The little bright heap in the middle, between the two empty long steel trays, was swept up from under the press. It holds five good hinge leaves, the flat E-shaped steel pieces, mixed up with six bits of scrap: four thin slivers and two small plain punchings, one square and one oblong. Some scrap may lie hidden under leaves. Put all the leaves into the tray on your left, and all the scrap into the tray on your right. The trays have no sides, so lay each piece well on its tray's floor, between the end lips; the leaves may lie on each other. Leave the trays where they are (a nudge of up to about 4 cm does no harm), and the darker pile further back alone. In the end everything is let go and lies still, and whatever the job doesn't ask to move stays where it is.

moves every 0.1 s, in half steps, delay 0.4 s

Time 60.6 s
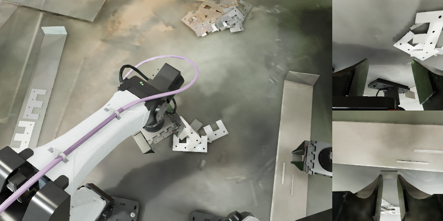C570 R588663273511599508475511404023 L497662285507600501584493554071

L542486547520492496500
L542486545520492496500
L542488545519492494500
L536486546519494494500
L530484547517494495500
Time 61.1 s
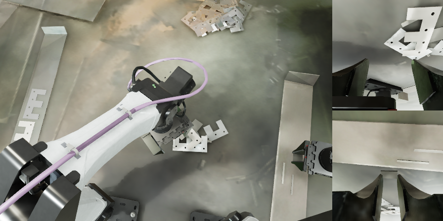C570 R588662273512599509475512404023 L503663286508600502581493558071

L527484546518496496500
L525484544518496496500
L525484542518496496500
L525484542518498496500
L521486535516498497500
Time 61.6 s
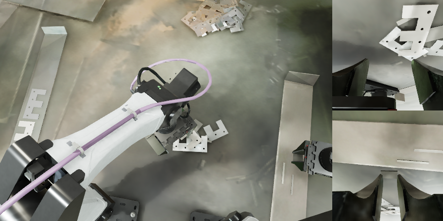C570 R588662273512599509475512404023 L505663286508600503580492560071

L513492524510498498500
L504498511
L501500504
hold
hold
